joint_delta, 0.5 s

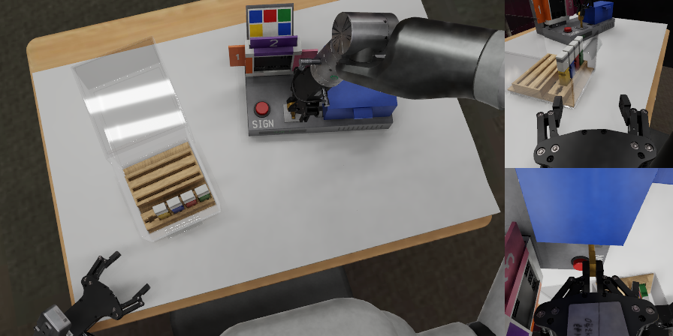R joints 108 37 -129 -90 -119 -29 -42, 448 -141 88, 4 31 -95, -99 11 0, 7. L joints -64 83 139 -100 -47 -65 -13, 235 217 74, 48 -87 -9, -88 -48 -1, 68. Camera 116 32 1058, 24 -7 -97, -27 -96 0

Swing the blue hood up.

R514506504492502488494513 L400657414356482758346459
